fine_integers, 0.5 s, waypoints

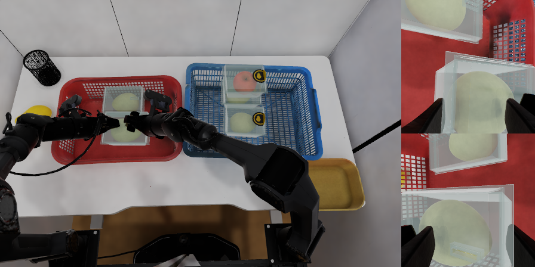R 325 124 146, 35 56 -75, -1 -80 -60, 62. L 323 211 148, 37 -59 -72, 2 -77 64, 51. Camera -21 -21 902, 39 -4 -92, -3 -100 3
32457,12368,14558,-24639,1593,-4424,6246,32256,21134,14830,24155,1878,4537,5099

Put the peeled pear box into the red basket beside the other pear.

33423,14957,7750,-24934,1184,-4150,5954,32951,23549,7969,23822,1799,3862,4764
